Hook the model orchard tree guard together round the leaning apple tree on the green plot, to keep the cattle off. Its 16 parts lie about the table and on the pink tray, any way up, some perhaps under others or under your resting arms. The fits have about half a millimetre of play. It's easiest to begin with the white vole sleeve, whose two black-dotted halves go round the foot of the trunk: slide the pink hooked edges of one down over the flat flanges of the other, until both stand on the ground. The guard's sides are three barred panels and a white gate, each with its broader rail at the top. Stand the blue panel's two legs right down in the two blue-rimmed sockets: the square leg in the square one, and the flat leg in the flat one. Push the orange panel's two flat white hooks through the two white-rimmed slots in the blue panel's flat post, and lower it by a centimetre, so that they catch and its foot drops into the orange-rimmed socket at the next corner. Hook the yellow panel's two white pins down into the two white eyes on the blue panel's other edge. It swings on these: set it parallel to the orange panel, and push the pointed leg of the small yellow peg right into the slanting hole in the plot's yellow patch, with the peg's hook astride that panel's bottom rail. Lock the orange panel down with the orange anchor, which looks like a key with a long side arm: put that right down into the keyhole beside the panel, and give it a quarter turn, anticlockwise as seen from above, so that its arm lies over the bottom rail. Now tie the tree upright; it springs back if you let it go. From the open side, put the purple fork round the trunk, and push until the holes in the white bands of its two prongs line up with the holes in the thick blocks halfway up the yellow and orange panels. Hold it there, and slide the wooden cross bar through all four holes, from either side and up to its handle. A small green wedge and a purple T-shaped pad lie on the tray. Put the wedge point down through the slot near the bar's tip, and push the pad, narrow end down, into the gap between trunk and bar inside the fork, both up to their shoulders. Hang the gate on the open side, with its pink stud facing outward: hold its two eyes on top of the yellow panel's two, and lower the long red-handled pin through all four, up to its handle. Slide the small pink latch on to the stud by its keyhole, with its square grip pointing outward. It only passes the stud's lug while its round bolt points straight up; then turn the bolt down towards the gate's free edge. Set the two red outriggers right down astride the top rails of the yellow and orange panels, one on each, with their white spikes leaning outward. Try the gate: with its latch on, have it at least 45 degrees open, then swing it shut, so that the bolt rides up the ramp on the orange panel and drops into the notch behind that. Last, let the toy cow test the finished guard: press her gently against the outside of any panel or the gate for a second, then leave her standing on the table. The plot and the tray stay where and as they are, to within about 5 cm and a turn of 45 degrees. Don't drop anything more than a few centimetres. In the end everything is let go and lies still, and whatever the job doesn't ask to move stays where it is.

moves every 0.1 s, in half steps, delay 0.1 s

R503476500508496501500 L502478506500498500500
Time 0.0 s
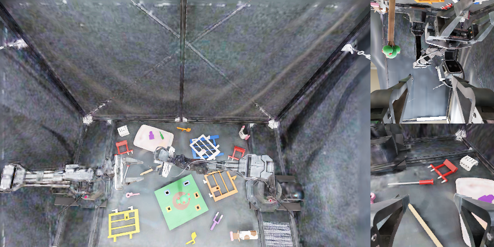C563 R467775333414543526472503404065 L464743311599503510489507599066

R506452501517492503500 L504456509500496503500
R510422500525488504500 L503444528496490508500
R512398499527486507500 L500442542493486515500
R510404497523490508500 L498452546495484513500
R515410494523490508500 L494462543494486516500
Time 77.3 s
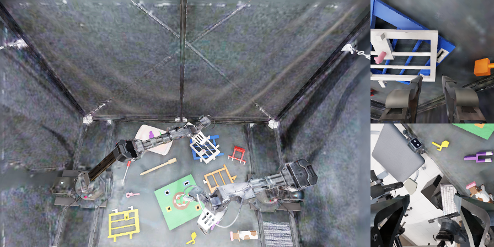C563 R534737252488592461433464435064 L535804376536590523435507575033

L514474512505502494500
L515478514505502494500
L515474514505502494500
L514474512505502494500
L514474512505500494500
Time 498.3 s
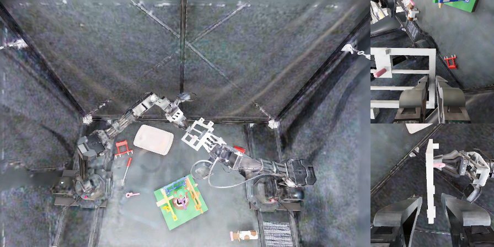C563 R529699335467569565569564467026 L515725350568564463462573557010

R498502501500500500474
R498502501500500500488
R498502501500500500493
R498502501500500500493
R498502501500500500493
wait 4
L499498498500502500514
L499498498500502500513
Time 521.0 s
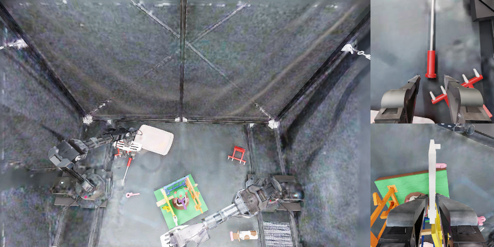C563 R503768249497600508596501528008 L431807344495597474402500518040

L501516492
L500514490
L501512492
L501510492
L503506493
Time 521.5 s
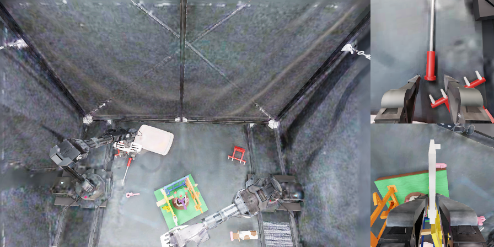C563 R503768249497600508596501528008 L431809344496597474402500518040

L503502493
L503502493
L503502493
L503502493
L503502493
L503502493
L501502494
hold
L500502497497500500460
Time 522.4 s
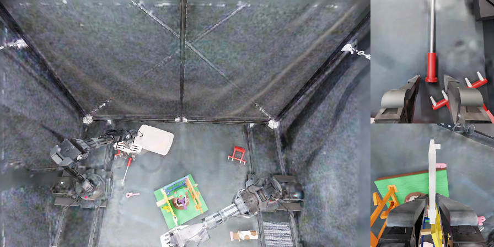C563 R503768249497600508596501528008 L431810343495596474402500520040

L502502499499500498460
L500500500500500500475
L498500501500498500482
L500500503500498500482
L498498501500498500482
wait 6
L498474501
L498450501
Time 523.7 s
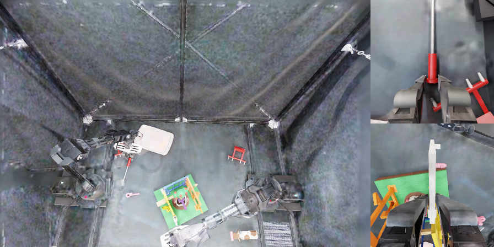C563 R503768249497600508596501528008 L431810343495596473402501520019

L516420498504506492490
L535402497506514484490
L553410484509522474490
L563426472510530469490
L547452483508522477490
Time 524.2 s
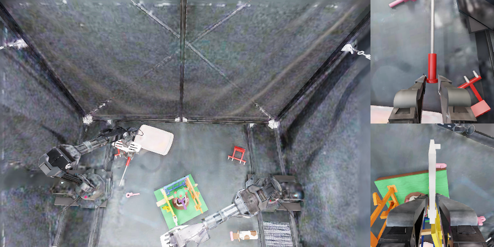C563 R503768249497600508596501528008 L435795339501596474404509527019

L528474497506510488490
L515486507504502495490
L513488508504502495490
L513488508504502495490
L511490509504502495490
L511490509504502495490
L511490509505502497490
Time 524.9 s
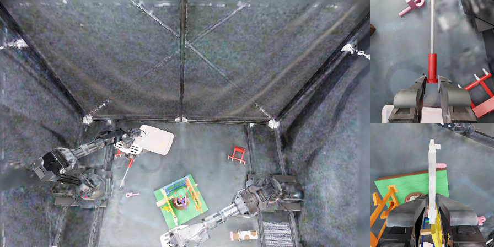C563 R503768249497600508596501528008 L438791336506597475407514533019

L511492509505502497490
L511490509
L511490509
L511490509
L511490509
L511490509
L511490509
L509494506
L505496504
L504498502
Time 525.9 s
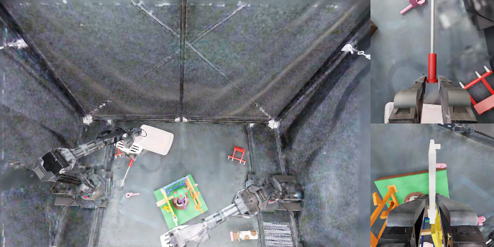C563 R503768249497600508596501528008 L440791337507597476407515534019

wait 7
L508492494501506494490
L518484484502512489490
L524480478504516485490
L527480476503516483490
L533476467504522478490
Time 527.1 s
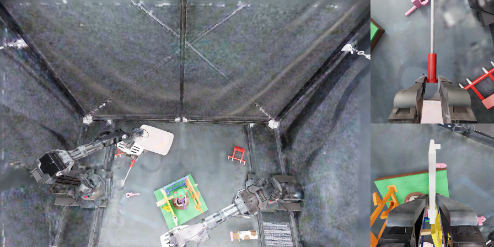C563 R503768249497600508596501528008 L443787336512597478411521541019

L539472455503526473490
L540470446505530472490
L539470440505530472490
L536470440505530469490
L534470441505530469490
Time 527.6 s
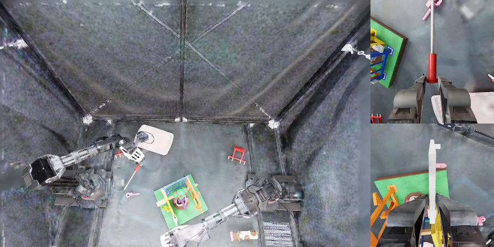C563 R503768249497600508596501528008 L454778325531593479431537562019

L535468443505530469490
L534468441503530470490
L532468442503530470490
L532468442505530472490
L532466445505530472490
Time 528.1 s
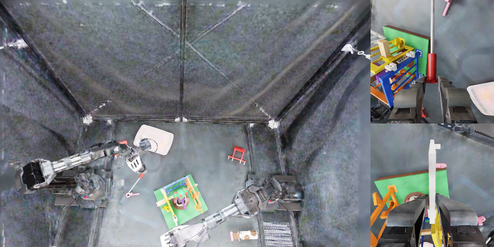C563 R503768249497600508596501528008 L462769315546585475455547576019

L534462444506530471490
L535458446506528471490
L538454446505530469490
L542448448507530468490
L544442451507528468490
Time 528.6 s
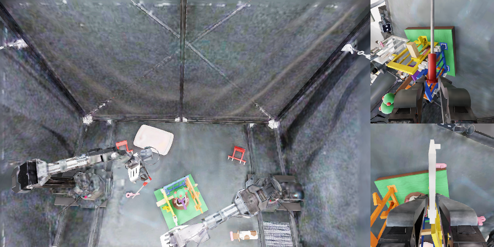C563 R503768249497600508596501528008 L469760303558575467486549586019

L544440449508528467490
L544438449508530467490
L546436447508530467490
L550438449507528468490
L552438448507528468490
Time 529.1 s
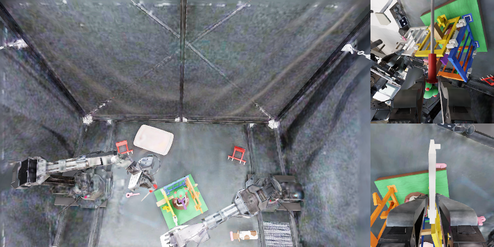C563 R503768249497600508596501528008 L478746291566562458519541589019

L553438447507528468490
L554438444507528468490
L552438443507526468490
L551440441507526468490
L549442438508526467490
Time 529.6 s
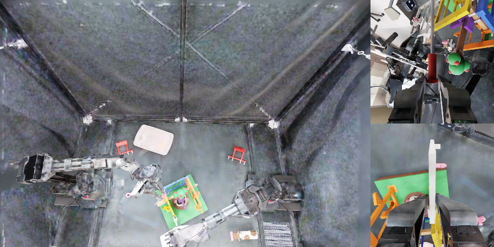C563 R503768249497600508596501528008 L490730277570546445550524583019

L547446435507524465490
L546450433506524467490
L533476450503518476490
L522498469500510486490
L516510484499504491490
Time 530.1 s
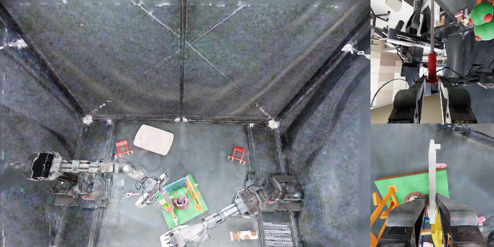C563 R503768249497600508596501528008 L497721265569534436566506575019

L513514488498502494490
L511522487500504497490
L510526486499504498490
L508528487499504498490
L506524491
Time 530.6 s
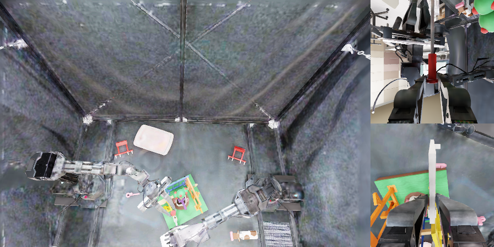C563 R503768249497600508596501528008 L499722263569530434569500573019

L504520495
L503518498
L502520499
L503518500
L503518500
L503518500
L503518500
L503518500
L503518500
L503518500
L503516500
L503516500
L503518500
L502518499
L502518499
L502516499
L502516499
L502518499
L502516499
L502516499
L502516499
L502518499
L502516499
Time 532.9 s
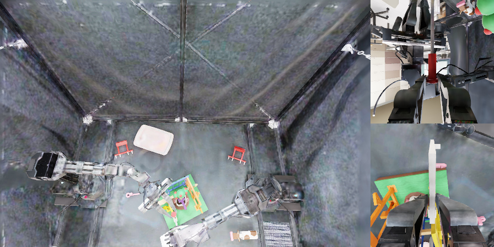C563 R503768249497600508596501528008 L499723262569529434569500572019

L500514500
L500512500
L500512500
L500512500
L500510500
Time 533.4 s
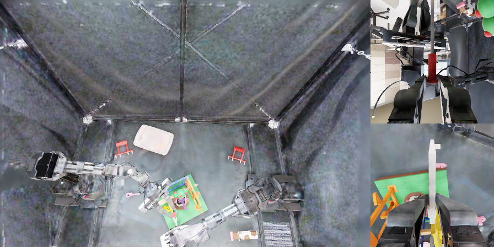C563 R503768249497600508596501528008 L499723262569530434569501572019

L500510500
L500510500
L500510500
L500510500
L500508500
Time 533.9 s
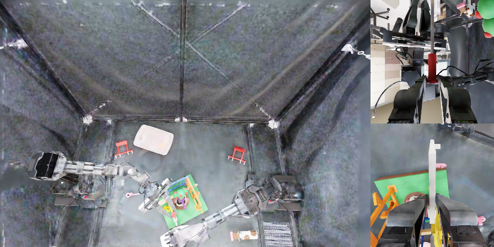C563 R503768249497600508596501528008 L499724262569530434569501572019

L503506500
L501504502
hold
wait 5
L501506502
L501512502
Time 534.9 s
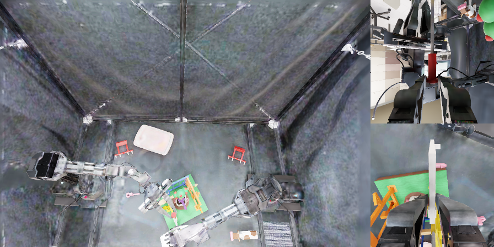C563 R503768249497600508596501528008 L499725262568530434569502572019

L502514503
L504514502
L504514502
L503514500
L501514502
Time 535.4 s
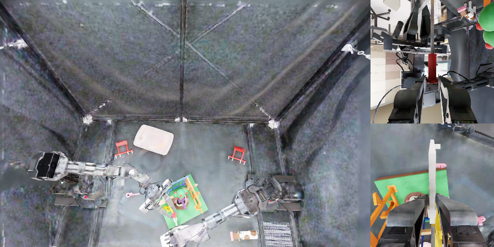C563 R503768249497600508596501528008 L500728262568530434569501572019

L501516502
L501510502
L501510502
L503512500
L503512500
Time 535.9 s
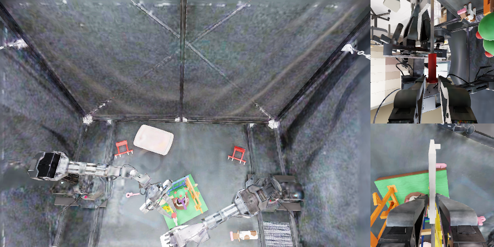C563 R503768249497600508596501528008 L500730262568530434569501572019

L501510502
L500508500
L500508500
L501504502
hold
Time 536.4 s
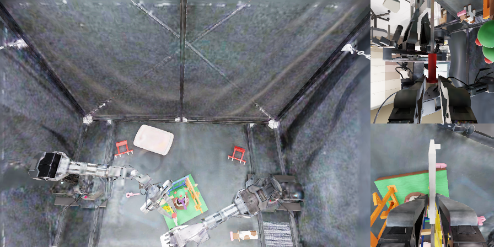C563 R503768249497600508596501528008 L500732262569530434569502572019

hold
hold
L501504502
L501508502
L500510500
L500512500
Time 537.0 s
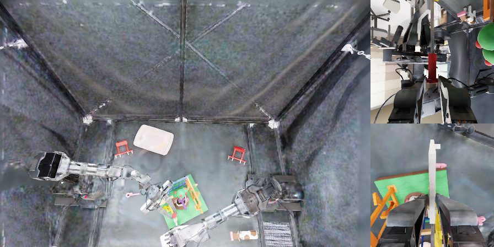C563 R503768249497600508596501528008 L500733262568530434569501572019

L500512500
L501516502499498498490
L501514502
L503516500
L502516499
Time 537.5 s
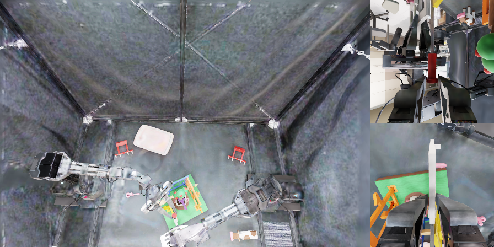C563 R503768249497600507596501528008 L500736262569529434569501573019

L500516500
L499514498
L500516500
L499516498
L502516499
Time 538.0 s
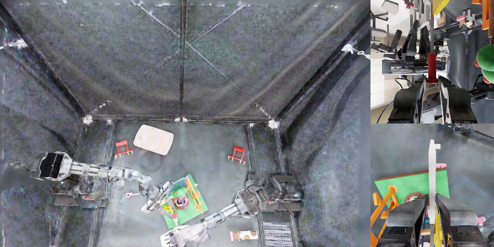C563 R503768249497600508596501528008 L500739262569529434569501573019

L502516499
L499516498
L499516498
L499518498
L499516498
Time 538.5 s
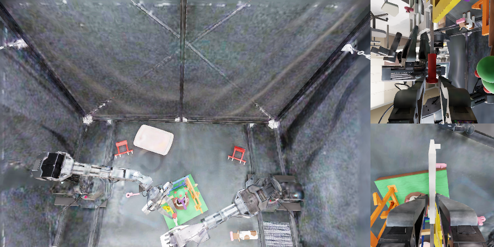C563 R503768249497600508596501528008 L500742262569529434568501573019

L499516498
L499518498
L499518498
L499518498
L499518498
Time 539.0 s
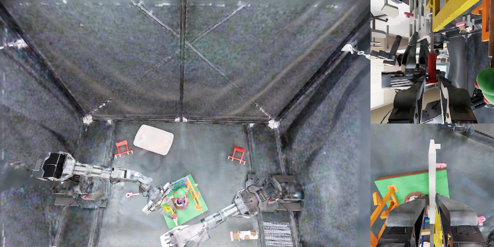C563 R503768249497600508596501528008 L500746262570529434568501573019

L499516498
L499516498
L499516498
L499516498
L499516498
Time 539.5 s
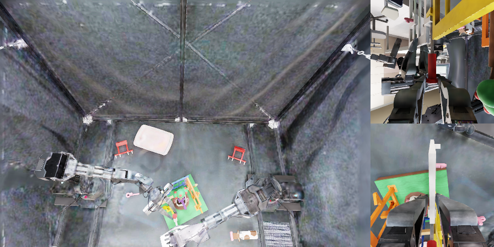C563 R503768249497600508596501528008 L500749262569529434568501573019

L499518498
L500518500
L499516498
L499516498
L499514498
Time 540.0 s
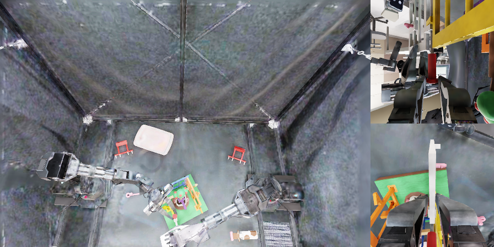C563 R503768249497600508596501528008 L500752262569530434568501573019

L500516500
L500516500
L500516500
L499516498
L499514498
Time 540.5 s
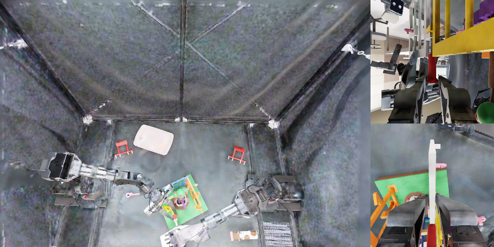C563 R503768249497600507596501528008 L500755262569529434569501573019

L498516501
L498520501
L497524500
L497522500
L497520500
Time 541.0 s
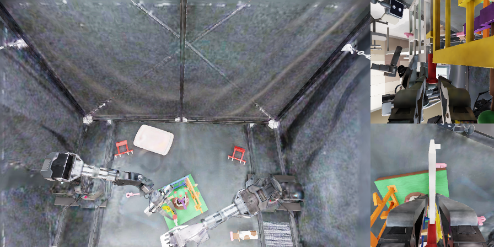C563 R503768249497600508596501528008 L500758262569529434569501573019

L497520500
L499518498
L498516501
L498514501
L497516500
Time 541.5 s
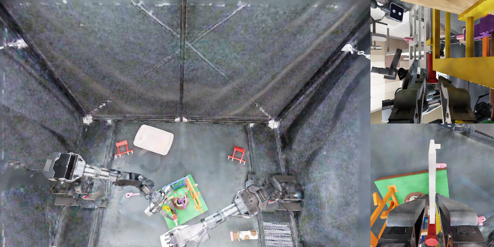C563 R503768249497600508596501528008 L500761261569529434569500573019

L497512500
L497508500
L497506500
L498506501
L498506501
L497506500
L498506501
L498506501
L497506500
L497506500
L497506500
L498504501
L498504501
L498504501
L498504501
L498504501
hold
L499504498
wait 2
L500504500501500502522
L500504500501500502522
